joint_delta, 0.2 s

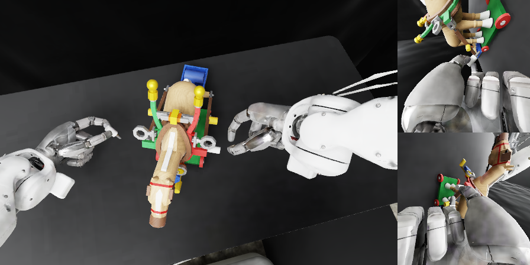R joints 130 -36 -56 112 -10 -18 -21, 410 -67 192, -21 63 -75, -80 33 50, 23, tips -39 -84 193, -36 -113 193, -18 -80 94, 2 -81 88, 23 -81 82. L joints 79 -51 -17 65 -17 14 10, 525 206 131, 3 -97 -25, 77 18 -61, 11, tips -36 89 190, -37 110 192, -17 77 97, 3 78 91, 24 78 85. Camera 265 36 727, 33 -7 -94, -21 -98 0

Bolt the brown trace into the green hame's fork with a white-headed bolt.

R500500500500500500500502t500500500i500501500l500500500 L455486528528602522520489t500500500l500500500
